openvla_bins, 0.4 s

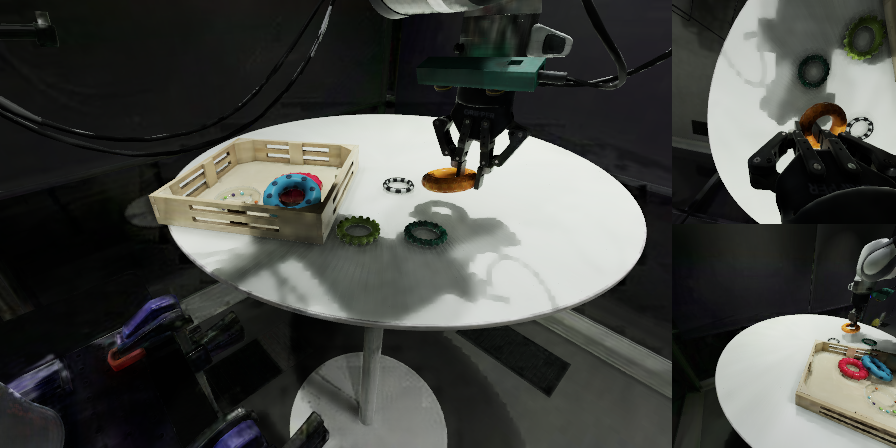R 210 -72 531, 1 87 49, -77 -30 56, 26. Camera 291, -2 -85 -53

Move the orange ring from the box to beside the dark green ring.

130 139 134 127 129 128 0
